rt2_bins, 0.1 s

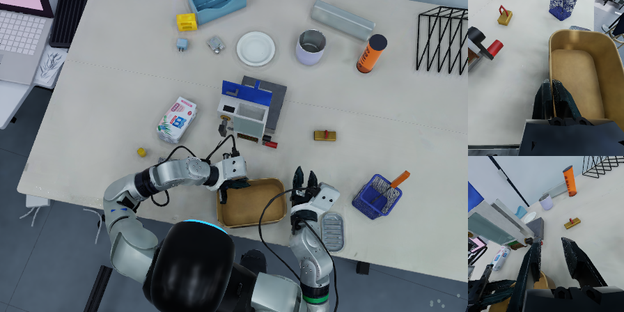R 288 -154 134, 95 16 -27, 1 -87 -49, 31. L 244 -25 65, 20 -75 -63, -92 -36 14, 3. Camera -1 -63 1130, 27 8 -96, 26 -96 0

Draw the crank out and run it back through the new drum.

0 128 128 128 128 128 128 160 128 131 129 127 129 143 252
